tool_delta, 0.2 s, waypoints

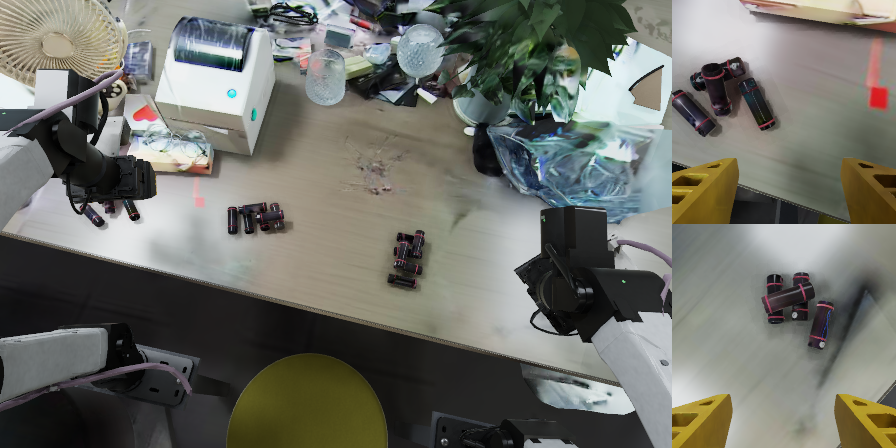R 371 590 165, 43 86 27, 50 1 -86, 52. L -315 598 327, -5 96 28, 99 2 13, 54. Camera 713, 5 91 41, 100 -6 0

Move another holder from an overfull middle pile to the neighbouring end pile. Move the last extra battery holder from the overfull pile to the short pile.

R454449468516498470513 L500553485484498553511
